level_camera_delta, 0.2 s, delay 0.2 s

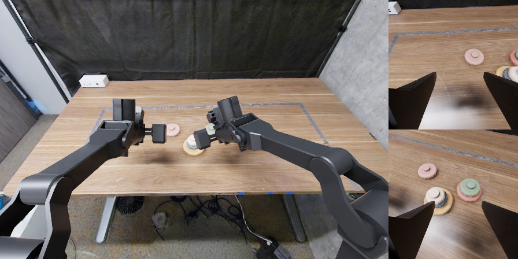R 66 502 462, -29 69 66, 92 1 39, 75. L -186 483 455, 2 65 76, 100 1 -4, 74. Camera 622, -1 72 69, 100 1 0

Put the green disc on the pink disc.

R610477466504521501499 L578513530498515500508
